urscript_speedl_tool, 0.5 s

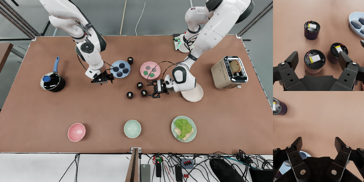R -250 782 347, 3 99 -14, -99 0 -16, 79. L 80 827 298, -81 58 7, -3 -17 98, 79. Camera 940, -1 94 33, 100 1 0

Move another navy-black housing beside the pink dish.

speedl(in_tool([0.000, 0.000, 0.000, 0.00, 0.00, 0.00]), a=5) # right
rq_move(24) # right
speedl(in_tool([0.009, 0.042, 0.024, 0.52, -0.21, -0.92]), a=5) # left
rq_move(26) # left
